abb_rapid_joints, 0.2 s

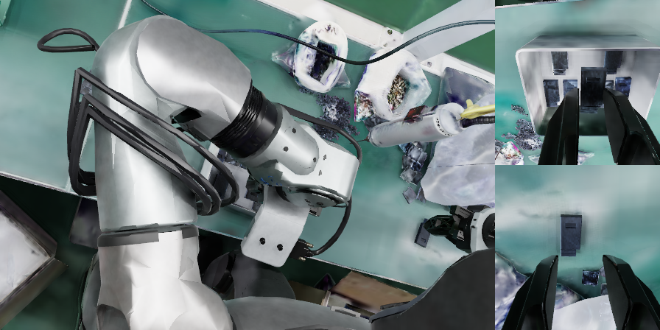R joints -85 -86 104 0 -51 -45 20, 198 -270 48, -1 2 -100, 11 99 1, 32. L joints -98 41 -98 -31 10 9 -71, 169 23 79, -2 1 -100, 5 100 0, 18. Camera 72 229 689, 18 -28 -94, 28 -90 32
T_ROB_R: MoveAbsJ [-85.2,-86.2,104.5,0.2,-50.9,-45.0,20.0], vmax, fine, tool0;
T_ROB_R: g_MoveTo 32.2;
T_ROB_L: MoveAbsJ [-98.2,40.9,-98.2,-30.8,9.7,8.8,-71.1], vmax, fine, tool0;
T_ROB_L: g_MoveTo 17.9;

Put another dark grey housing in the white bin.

T_ROB_R: MoveAbsJ [-84.9,-86.4,104.8,0.8,-50.9,-45.0,20.1], vmax, fine, tool0;
T_ROB_R: g_MoveTo 32.4;
T_ROB_L: MoveAbsJ [-98.4,40.9,-98.2,-30.9,9.6,8.8,-71.0], vmax, fine, tool0;
T_ROB_L: g_MoveTo 11.8;
